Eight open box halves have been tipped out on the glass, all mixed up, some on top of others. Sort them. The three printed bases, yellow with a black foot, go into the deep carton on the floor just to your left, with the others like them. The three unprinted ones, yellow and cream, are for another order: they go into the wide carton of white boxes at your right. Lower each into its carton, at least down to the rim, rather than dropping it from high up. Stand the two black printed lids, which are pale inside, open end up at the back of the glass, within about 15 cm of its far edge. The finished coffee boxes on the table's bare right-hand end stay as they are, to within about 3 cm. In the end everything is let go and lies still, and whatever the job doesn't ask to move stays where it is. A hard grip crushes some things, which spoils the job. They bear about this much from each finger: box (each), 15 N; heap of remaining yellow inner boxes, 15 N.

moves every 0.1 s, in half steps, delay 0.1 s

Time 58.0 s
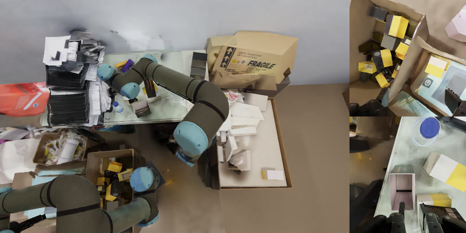C570 R442748374520598507465500594026 L332758211517598514413521456086

hold
R498532506498500499500
R502598516494498498500
R510658521492498497500
R515648514492498497500
R510580507
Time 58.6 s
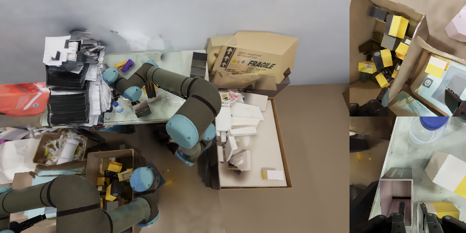C570 R443766377521598505464503593026 L332758211517598514413521456086

R503522499
hold
hold
hold
R500500500500500500475
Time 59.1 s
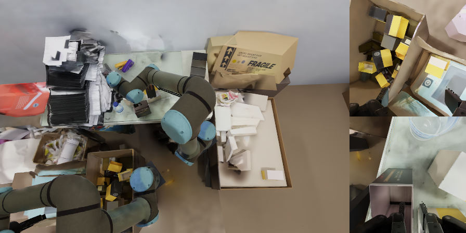C570 R444773377521598504464504593026 L332758211517598514413521456086

R500500500500500500475
R500500500500500500476
R500500500500500500493
hold
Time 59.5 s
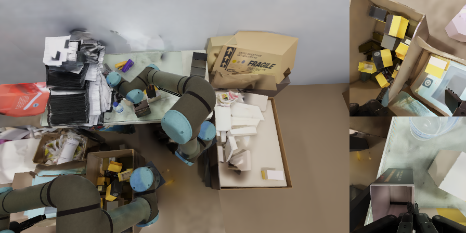C570 R444773377521598504464504593003 L332758211517598514413521456086

hold
R496490502
R489466509
R479426517
R472386525
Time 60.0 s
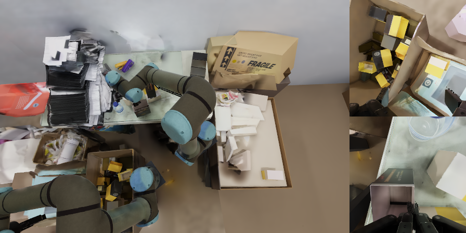C570 R443769378521598503464505593003 L332758211517598514413521456086

R472354525
R478330519
R489312509
R500306500
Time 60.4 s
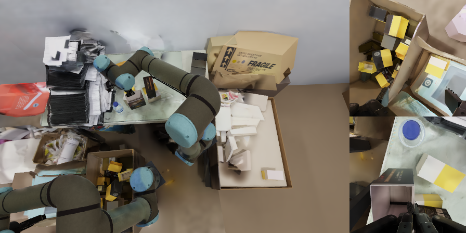C570 R438742382521598503464505593003 L332758211517598514413521456086

R512310489498500499498
R522324481
R527350477
R526384479
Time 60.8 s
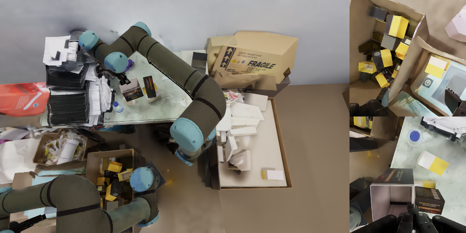C570 R441709379522597503464506593003 L332758211517598514413521456086

R518428483
R510468492
R501492498
R500498500
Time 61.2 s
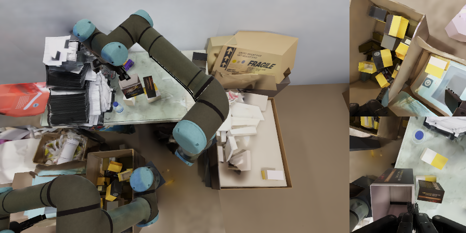C570 R444697377522598503464506593003 L332758211517598514413521456086

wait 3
R497508519
R492532574501502503498
R491572652
R505612726502502504498
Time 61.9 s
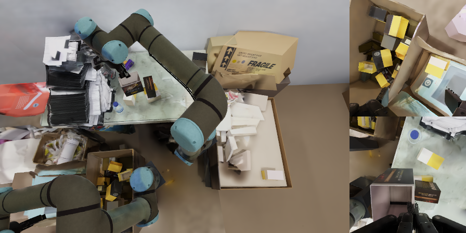C570 R442700385521598503464505593003 L332758211517598514413521456086

R534644776502502504498
R534600688
R565614699502504501498
R604638727
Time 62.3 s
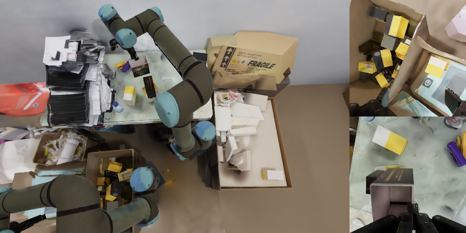C570 R447721427518598504465503594003 L332758211517598514413521456086

R597622698
R618620674503502499498
R643630668504504498498
R630614648
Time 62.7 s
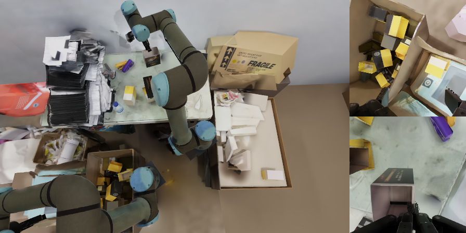C570 R466743460518598505467501594003 L332758211517598514413521456086

R618596609
R610584587501502498498
R614584585
R550540533
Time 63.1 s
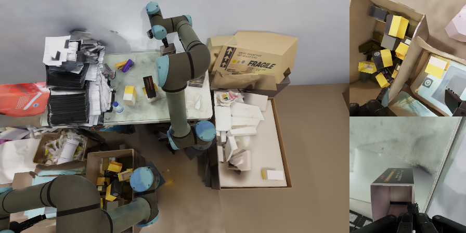C570 R490761483520598506469500595003 L332758211517598514413521456086

R513512506
R503504499
hold
hold
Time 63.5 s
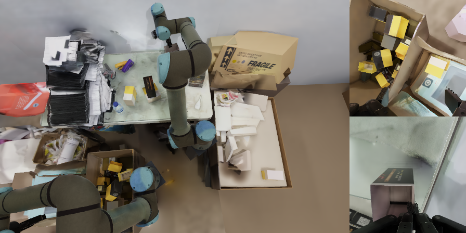C570 R493764485520598506469500595003 L332758211517598514413521456086

hold
R500512500500498500498
R496534499499496497498
R496542499501496496498
R496528499
R498508499
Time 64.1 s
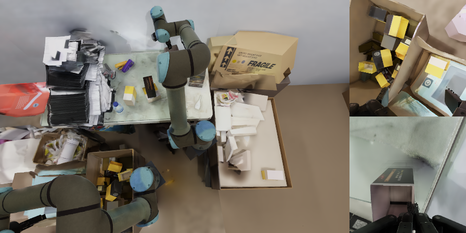C570 R493769485521597507467501595003 L332758211517598514413521456086

hold
hold
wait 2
R500500500500500500523
R500500500500500500523
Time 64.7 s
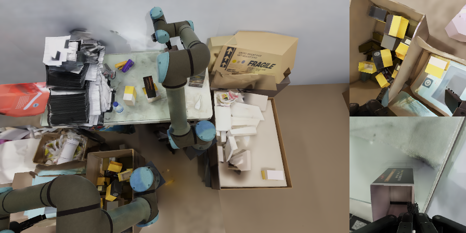C570 R493770485522597507467501594003 L332758211517598514413521456086

R500500500500500500523
R500500500500500500510
hold
hold
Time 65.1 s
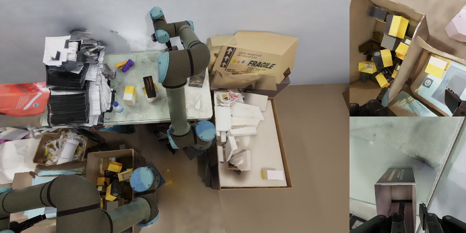C570 R493770485522597507467501594026 L332758211517598514413521456086

R493494496496494499500
R477478485487482501500
R456456469476468503500
R442438454468458505500
R439428448465454506500
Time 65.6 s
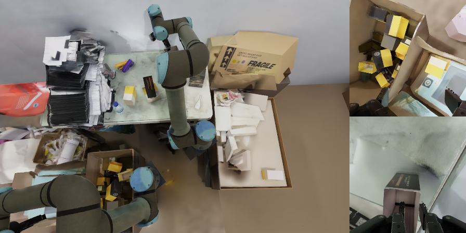C570 R488765481520598499455510589026 L332758211517598514413521456086

R446430450470458506500
R465452462480472506500
R483478482491488503500
R496492495
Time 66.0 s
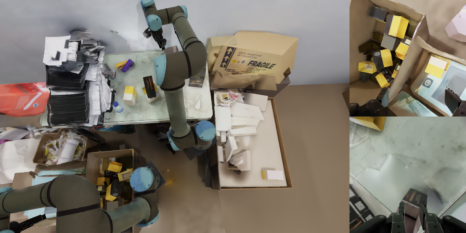C570 R480755473519597487436522573026 L332758211517598514413521456086

R499494502
R500496500
R500496500
R499496502
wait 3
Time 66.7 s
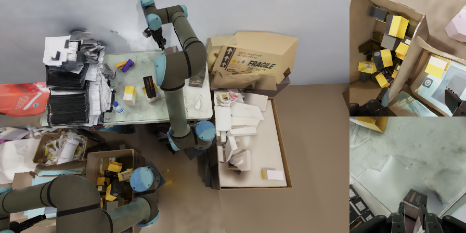C570 R480754473518597486436522573026 L332758211517598514413521456086

hold
R496500495497496501500
R485504483491488503500
R470508466481476507500
R454514446472464510500
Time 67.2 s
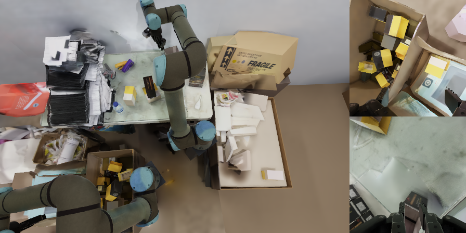C570 R478754471518597484432524569026 L332758211517598514413521456086

R442516431465454513500
R435514417458446516500
R432510407455442521500
R431506402451442523500
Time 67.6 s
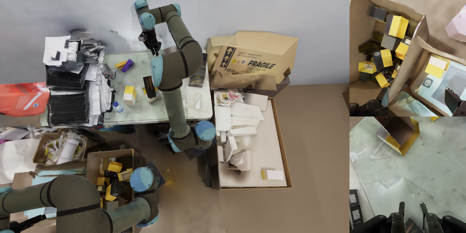C570 R468756458516593467413529540026 L332758211517598514413521456086

R433500398451444527500
R436494401452448529500
R443490405455452528500
R450488417460460524500
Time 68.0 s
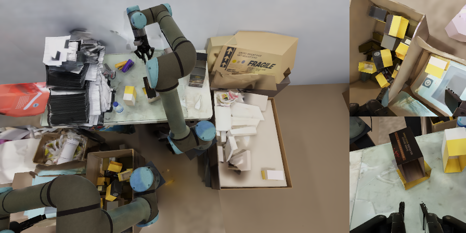C570 R456755440516583446402519499026 L332758211517598514413521456086

R460488430467468521500
R470490447473476518500
R482496466483484511500
R490500486492494504500
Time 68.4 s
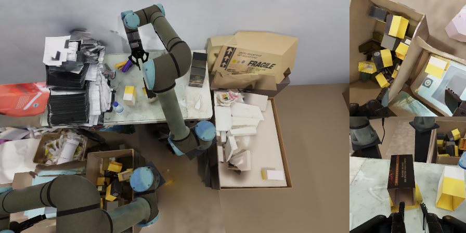C570 R449752428518573434403504477026 L332758211517598514413521456086

R497504498
R499504502
R502504501
R502504501
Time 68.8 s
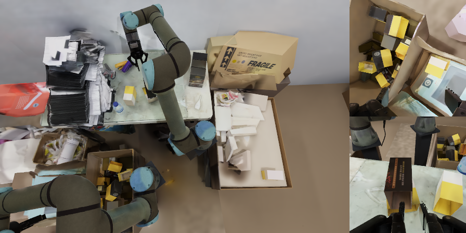C570 R448752427518572433403502476026 L332758211517598514413521456086

R502504501
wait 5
R502510494
R505538474
R509568451501498496500
R512582431
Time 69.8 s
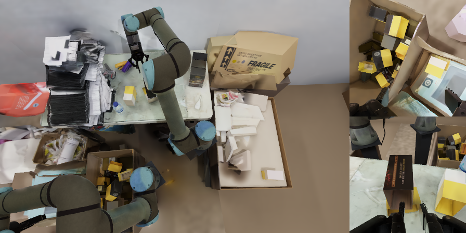C570 R449757424519571432403502476026 L332758211517598514413521456086

R513578429502498494500
R512554446
R506524473
R503502492
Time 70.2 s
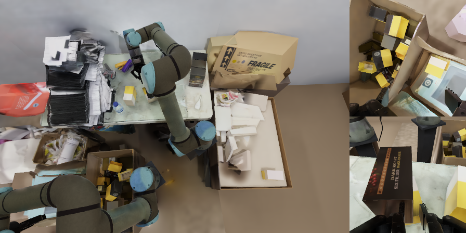C570 R451770413521571433403506475026 L332758211517598514413521456086

R498496499
R498496499
hold
hold
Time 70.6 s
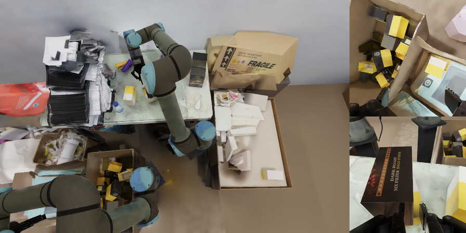C570 R451770413521571433403506475026 L332758211517598514413521456086

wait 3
R500498500500500500475
R500498500500500500475
R500500500500500500476
R500500500500500500492
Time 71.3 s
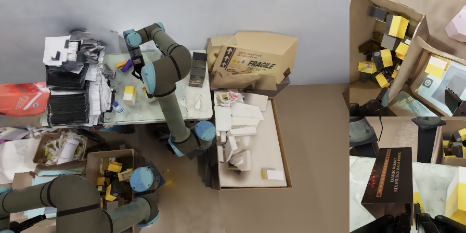C570 R451770413521571433403505475006 L332758211517598514413521456086

hold
hold
R507490507508500496500
R526460526530502484498
R548420551558504471498
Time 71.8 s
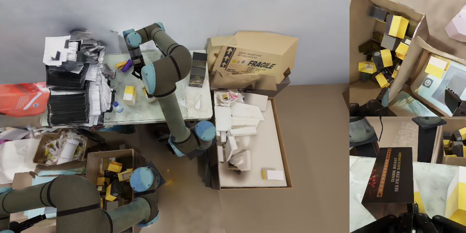C570 R452768414523573435403508475003 L332758211517598514413521456086

R561388564575510463498
R557382562574514467498
R541410544555512479498
R520456520527506492498
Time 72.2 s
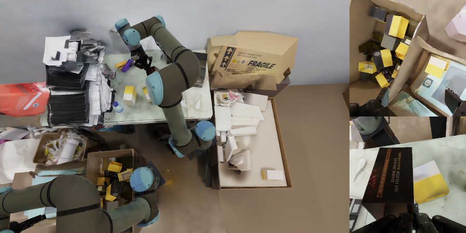C570 R463747425537589472407537493003 L332758211517598514413521456086

R506490506507502497498
hold
hold
hold
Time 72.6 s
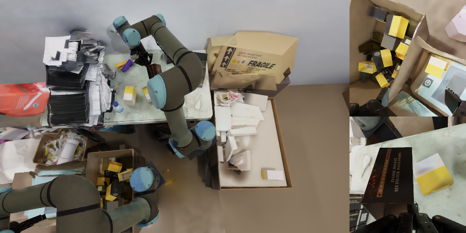C570 R463746426538589475408538495003 L332758211517598514413521456086

hold
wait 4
R498504506504500498498
R494514527512502496498
R486528558526506493498
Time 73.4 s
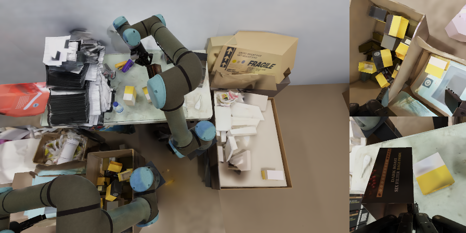C570 R463747427539589477408539497003 L332758211517598514413521456086

R479542587539512492498
R472548608550516490498
R467552622559520491498
R460548629565522492498
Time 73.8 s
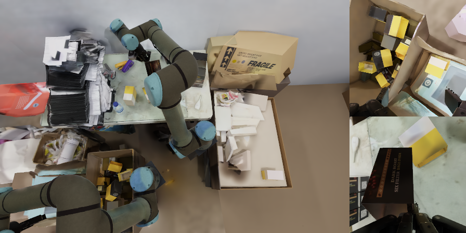C570 R459754443542591496410542514003 L332758211517598514413521456086

R457540630570526496498
R456532622570528499498
R456522610572528504498
R460516593567526508498
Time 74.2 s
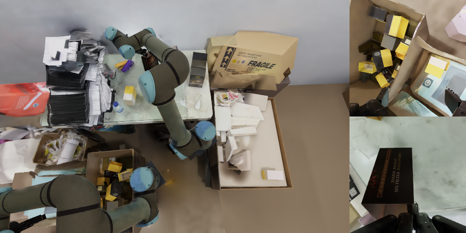C570 R452761466546584527416531545003 L332758211517598514413521456086

R465510575559524508498
R473506556549520509498
R478502541538516508498
R487500523524510507498
